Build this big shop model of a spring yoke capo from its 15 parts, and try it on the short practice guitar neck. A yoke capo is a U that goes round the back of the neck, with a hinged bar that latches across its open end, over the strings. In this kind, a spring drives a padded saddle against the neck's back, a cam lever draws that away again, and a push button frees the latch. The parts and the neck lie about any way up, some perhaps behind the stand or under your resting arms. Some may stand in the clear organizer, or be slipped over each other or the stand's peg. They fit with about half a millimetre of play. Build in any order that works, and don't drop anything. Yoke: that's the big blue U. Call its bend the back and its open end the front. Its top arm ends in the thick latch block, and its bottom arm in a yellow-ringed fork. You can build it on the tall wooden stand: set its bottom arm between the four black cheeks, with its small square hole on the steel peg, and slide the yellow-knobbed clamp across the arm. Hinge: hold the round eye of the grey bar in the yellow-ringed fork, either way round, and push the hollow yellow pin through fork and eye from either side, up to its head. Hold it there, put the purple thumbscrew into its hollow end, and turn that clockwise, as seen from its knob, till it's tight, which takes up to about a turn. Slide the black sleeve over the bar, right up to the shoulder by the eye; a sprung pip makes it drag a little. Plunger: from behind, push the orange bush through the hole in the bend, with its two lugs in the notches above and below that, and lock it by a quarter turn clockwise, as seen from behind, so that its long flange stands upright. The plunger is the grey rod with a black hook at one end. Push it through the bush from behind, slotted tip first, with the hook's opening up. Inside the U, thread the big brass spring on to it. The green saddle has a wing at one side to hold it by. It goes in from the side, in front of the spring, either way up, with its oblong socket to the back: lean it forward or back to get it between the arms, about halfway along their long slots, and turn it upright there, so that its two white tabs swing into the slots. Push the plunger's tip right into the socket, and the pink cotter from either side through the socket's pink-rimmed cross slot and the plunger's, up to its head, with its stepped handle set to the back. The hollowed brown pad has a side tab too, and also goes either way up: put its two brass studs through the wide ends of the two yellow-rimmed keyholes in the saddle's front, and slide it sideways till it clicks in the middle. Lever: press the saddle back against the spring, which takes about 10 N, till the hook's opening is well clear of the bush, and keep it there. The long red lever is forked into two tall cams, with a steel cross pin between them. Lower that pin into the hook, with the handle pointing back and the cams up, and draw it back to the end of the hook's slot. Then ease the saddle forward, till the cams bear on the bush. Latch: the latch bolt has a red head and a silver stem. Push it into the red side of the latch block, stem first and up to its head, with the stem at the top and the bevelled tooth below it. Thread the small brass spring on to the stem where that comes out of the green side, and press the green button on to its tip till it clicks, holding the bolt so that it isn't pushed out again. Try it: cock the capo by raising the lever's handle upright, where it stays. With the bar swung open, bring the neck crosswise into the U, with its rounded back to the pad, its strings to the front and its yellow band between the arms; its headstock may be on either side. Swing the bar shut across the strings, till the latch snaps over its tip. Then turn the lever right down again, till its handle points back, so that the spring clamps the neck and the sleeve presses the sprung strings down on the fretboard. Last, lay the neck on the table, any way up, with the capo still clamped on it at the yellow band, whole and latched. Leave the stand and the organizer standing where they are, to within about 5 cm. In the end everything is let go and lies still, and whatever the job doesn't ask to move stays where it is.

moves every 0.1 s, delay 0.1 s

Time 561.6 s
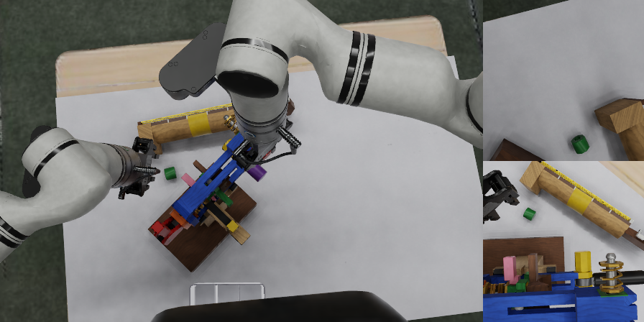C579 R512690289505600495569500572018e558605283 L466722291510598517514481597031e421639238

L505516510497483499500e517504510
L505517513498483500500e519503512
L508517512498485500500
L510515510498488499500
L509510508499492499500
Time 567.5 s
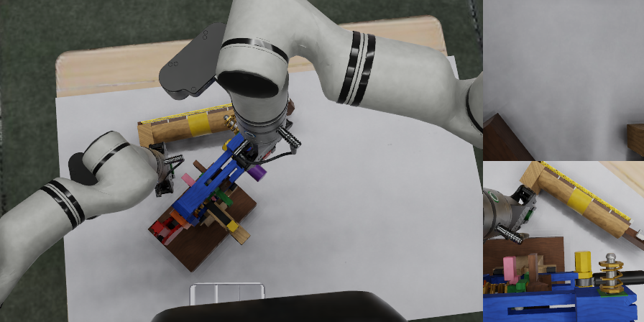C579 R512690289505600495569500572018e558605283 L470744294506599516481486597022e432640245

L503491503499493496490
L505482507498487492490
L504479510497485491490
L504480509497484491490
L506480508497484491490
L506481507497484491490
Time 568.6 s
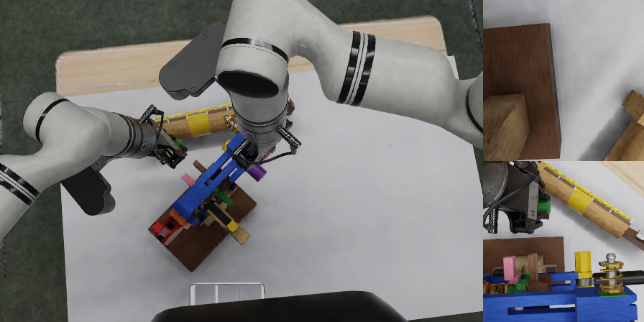C579 R512690289505600495569500572018e558605283 L477725301529595516432509572022e426637244

L506483504497485491490
L505484505497484491490
L506484505497484491490
L505484504497485491490
L506484505497485491490
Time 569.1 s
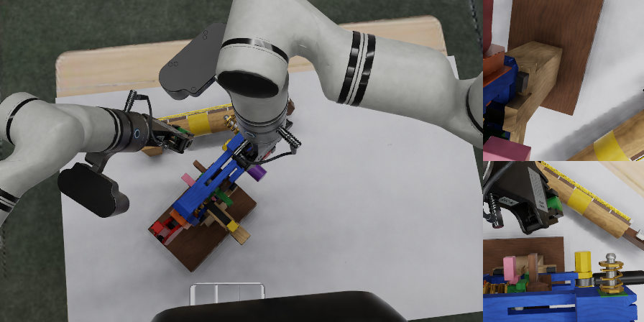C579 R512690289505600495569500572018e558605283 L480716304539590521416525548022e423638240

L505485504497484491490
L506485503498485491490
L506486503498485491490
L507486503497484491490
L507485503497484491490
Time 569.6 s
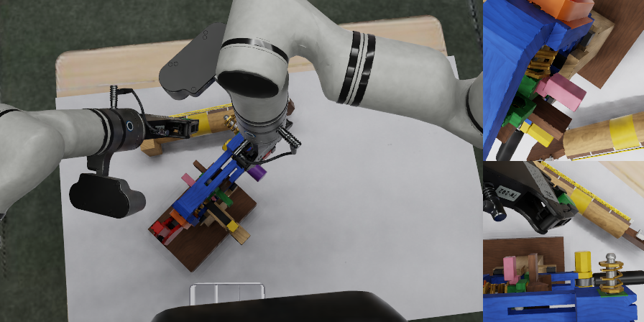C579 R512690289505600495569500572018e558605283 L483708306546584529411542520022e421641235

L507486503498485491490
L507487503498485491490
L507486502497485491490
L507486502497485491490
L507487502498485491490
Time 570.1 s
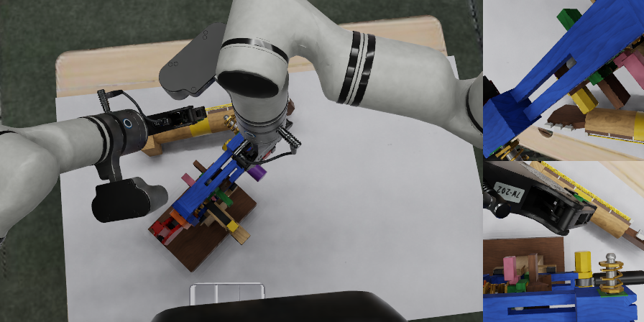C579 R512690289505600495569500572018e558605283 L487700308550577539418557492022e423645228

L507488501498484491490
L507488501497484491490
L507488501497485491490
L507488501498485491490
L507489500498484491490e507506487
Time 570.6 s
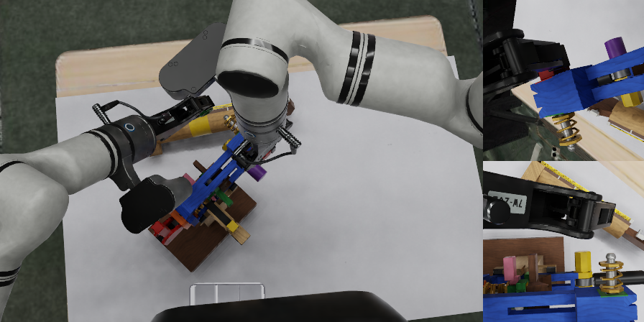C579 R512690289505600495569500572018e558605283 L490693309549571550435568467022e429650222

L507490499497484491490e505504489
L506493498499491495490
L506496497500495497490
L505498497499496497490
L505498497499496498490e493497500
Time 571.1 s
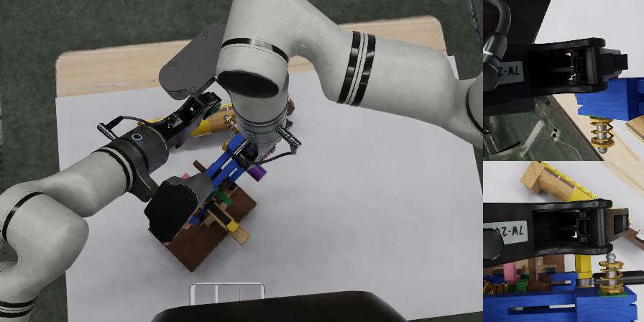C579 R512690289505600495569500572018e558605283 L493690308546567557451574453022e432653217

L505498497500497498490e489496501
L502498499
hold
hold
hold
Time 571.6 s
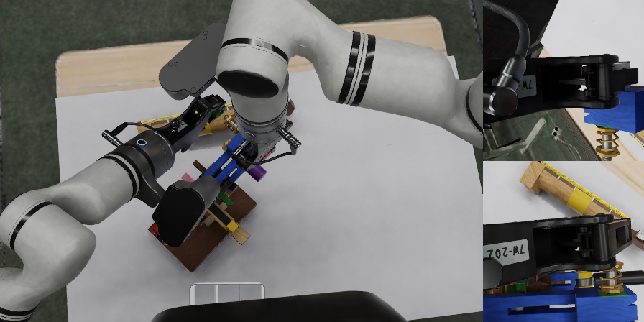C579 R512690289505600495569500572018e558605283 L494689307546567559455575451022e430652216

hold
L502500499
L504500497
L505499497
L504500497e491496505
L504500497e489494506
L502499498
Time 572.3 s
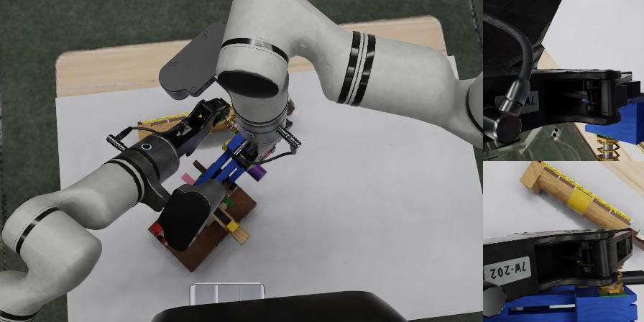C579 R512690289505600495569500572018e558605283 L496689306546567559455575450022e429652216

L503499498
L503500498
L502500499
L502500499e497498503
L502500499
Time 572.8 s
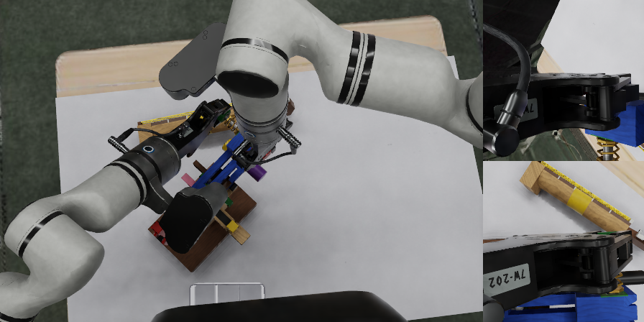C579 R512690289505600495569500572018e558605283 L496689305546566559455575451022e428651217

L502500499
L502500499
L502500499
L502500499
L502500499
L502500499
L500500500
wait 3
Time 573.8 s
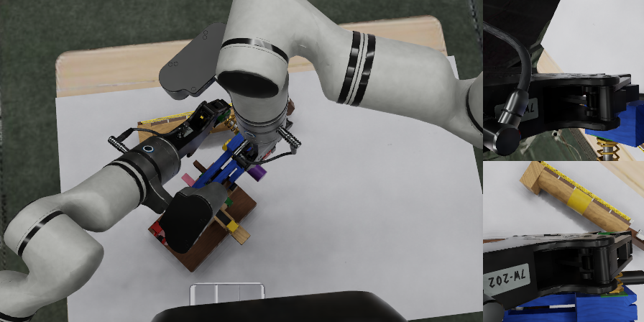C579 R512690289505600495569500572018e558605283 L496689305546567559455575451022e427651217

R498500501 L501500499
R498500502 L503500498
R497500503 L504500497
R497500503 L505500496
R496500503 L506500495e496498502
R496500504 L507500494e495497503
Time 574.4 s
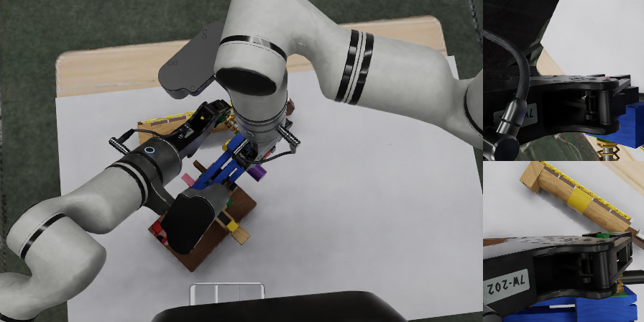C579 R512690289506600494569500572018e557605283 L497689305545566560455575451021e428651217

R495500504 L508500494
R495500505 L505500496
R494500505 L506500494
R494500506502500502490 L507500494
R494500506502500503490 L505501496e498499502
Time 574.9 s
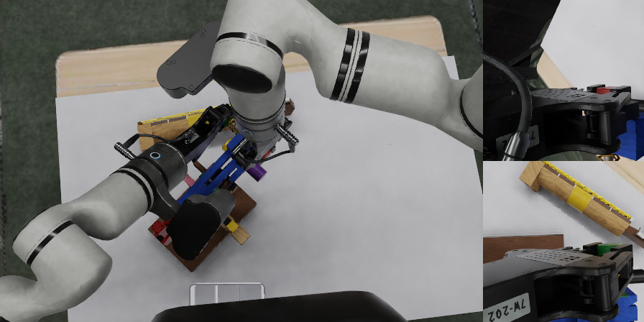C579 R512690289507600494569500572018e556605283 L498688303545566560454575451021e427650217

R494500506502500503490 L505501496e497498502
R493500506 L505500496
R493500506 L505501496
R493500506 L505501496
R493500506 L505501496
R493500506 L505501496
R493500506 L505501496
R493500506 L506500495
R493500506 L507500494
